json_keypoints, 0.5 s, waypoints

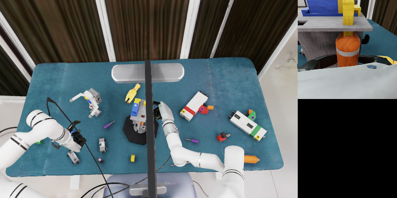R 494 -14 163, 29 92 -25, 95 -30 1, 36, tips -10 96 123, -26 125 149, -24 69 86, -40 74 74, -55 78 62. L 391 288 256, 88 -25 -41, -38 18 -91, 48, tips -11 88 129, 3 131 152, 10 72 83, 28 75 80, 45 79 71. Camera -43 0 1238, 49 -2 -87, -6 -100 -1
{"right": {"points": [459.3, -124.9, 192.2, 467.8, -5.7, 162.2, 521.1, -22.5, 162.8], "thumb": [-10.0, 96.1, 122.9], "index": [-25.8, 124.8, 149.2], "middle": [-23.8, 68.8, 85.9], "ring": [-39.5, 74.4, 73.5], "little": [-55.4, 77.6, 62.1]}, "left": {"points": [286.0, 318.3, 305.4, 378.2, 294.4, 224.8, 404.0, 282.2, 287.0], "thumb": [-11.5, 88.5, 128.5], "index": [2.6, 130.8, 151.5], "middle": [10.2, 72.4, 83.3], "ring": [28.4, 75.3, 79.8], "little": [45.0, 79.3, 70.7]}}

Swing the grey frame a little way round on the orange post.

{"right": {"points": [458.8, -125.9, 190.6, 455.1, -3.0, 160.0, 532.6, -27.5, 160.5], "thumb": [-11.9, 90.2, 129.9], "index": [-25.7, 133.4, 150.2]}, "left": {"points": [285.9, 318.7, 305.2, 377.0, 295.1, 222.0, 405.0, 281.9, 289.5], "thumb": [-11.6, 89.1, 127.9], "index": [2.6, 130.6, 151.5]}}
